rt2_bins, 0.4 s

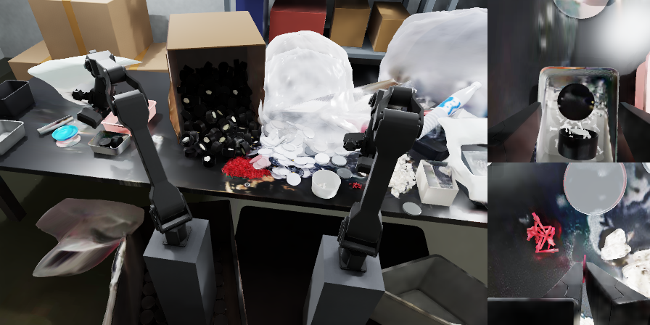R 301 -290 50, 1 -1 -100, 97 -24 1, 1. L 337 599 114, 2 43 -90, 100 -3 1, 53. Camera -485 -30 714, 75 12 -65, 16 -99 0

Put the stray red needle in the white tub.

0 127 128 136 128 128 128 255 128 128 128 128 128 128 92
